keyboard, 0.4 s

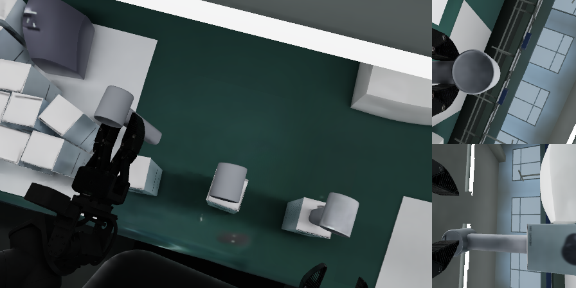R 219 685 -86, 36 -21 91, -93 0 37, 63. L -166 678 193, 29 6 95, 89 -38 -25, 31. Camera 964, 0 98 21, 100 0 0

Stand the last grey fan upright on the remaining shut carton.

L> a5 r12 s20 i3 q1 j2 x31
